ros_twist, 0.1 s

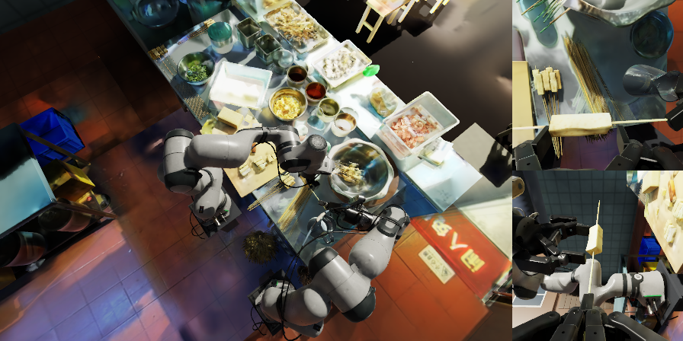R 392 -47 343, -50 86 0, -1 0 -100, 2. L 395 76 350, -3 -15 -99, -9 -98 16, 78. Camera 35 -19 1440, 18 24 -95, 80 -59 0

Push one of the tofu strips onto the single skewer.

right_twist: {linear: {x: 0.000, y: 0.000, z: 0.000}, angular: {x: 0.00, y: 0.00, z: 0.00}}
right_gripper: {position: 0.000}
left_twist: {linear: {x: -0.002, y: -0.031, z: 0.000}, angular: {x: 0.00, y: 0.00, z: 0.00}}
left_gripper: {position: 0.078}
